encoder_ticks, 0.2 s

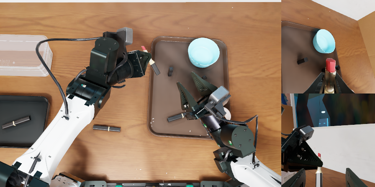R joints 27 65 9 74 -10 6, 282 -81 287, 76 57 30, 61 -79 -5, 45. L joints -24 82 59 -6 24 -40, 373 23 250, 59 -67 -46, -24 -68 69, 9. Camera 26 42 908, 34 0 -94, 0 -100 0
2353,2789,2156,2889,1929,2121,45,1774,2981,2714,1974,2317,1597,9

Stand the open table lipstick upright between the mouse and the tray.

2350,2773,2152,2858,1938,1795,45,1781,2961,2614,2067,2216,1742,2
